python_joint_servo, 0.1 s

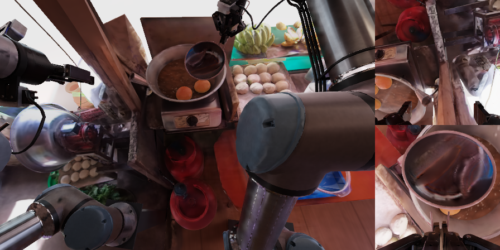R joints 96 -59 48 -82 -83 35, 698 -65 342, 4 11 -99, 48 87 12, 6. L joints 71 -127 112 -103 -82 -16, 373 355 427, 50 -3 -87, 1 100 -3, 88. Camera 85 -12 759, 46 10 -88, 11 -99 -5
right.servo_j([1.675, -1.028, 0.846, -1.437, -1.451, 0.620])
right.gripper.move(0.006)
left.servo_j([1.242, -2.212, 1.949, -1.799, -1.436, -0.285])
left.gripper.move(0.088)

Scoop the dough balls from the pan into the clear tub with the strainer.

right.servo_j([1.778, -0.934, 0.684, -1.364, -1.372, 0.563])
right.gripper.move(0.000)
